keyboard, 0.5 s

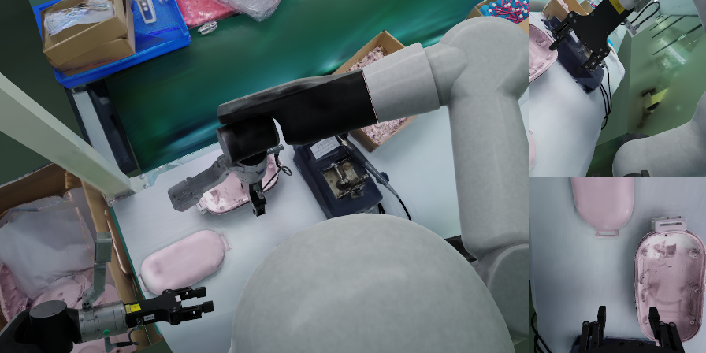R -27 974 192, -1 99 -16, -41 14 90, 53. L -116 943 -8, 94 27 20, 33 -84 -44, 50. Camera 1084, 0 97 23, 100 0 0

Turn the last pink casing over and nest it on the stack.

R> a47 f40 s67 i6 q1 j2 x1 L> d41 r36 s43 k14 q17 l24
